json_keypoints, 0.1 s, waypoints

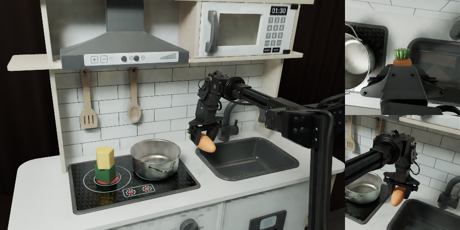R 378 -16 128, 20 3 -98, 8 -100 -2, 33. Camera -191 332 455, 84 -39 -38, -41 -91 3
{"arm": {"points": [354.5, -19.6, 245.4, 375.8, 10.8, 128.2, 380.1, -42.4, 127.4]}}

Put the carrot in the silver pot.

{"arm": {"points": [358.8, 98.0, 282.0, 383.4, 110.2, 164.8, 385.5, 90.3, 164.8]}}
